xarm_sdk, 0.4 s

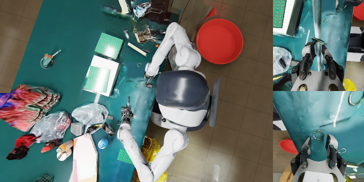R 193 -178 26, 1 14 -99, 100 -9 0, 52. L 327 135 162, 6 -74 -67, -100 -8 0, 17. Camera 263 71 1505, 2 -7 -100, -99 -17 0
right.set_servo_cartesian([192.6, -177.8, 26.4, -179.8, -8.1, 84.6])
right.set_gripper_position(365)
left.set_servo_cartesian([326.6, 135.3, 162.2, -179.8, -48.2, -85.3])
left.set_gripper_position(122)

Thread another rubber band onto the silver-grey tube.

right.set_servo_cartesian([193.5, -178.6, 20.4, -180.0, -8.0, 84.7])
right.set_gripper_position(356)
left.set_servo_cartesian([326.4, 135.6, 162.0, -179.9, -48.2, -85.3])
left.set_gripper_position(0)
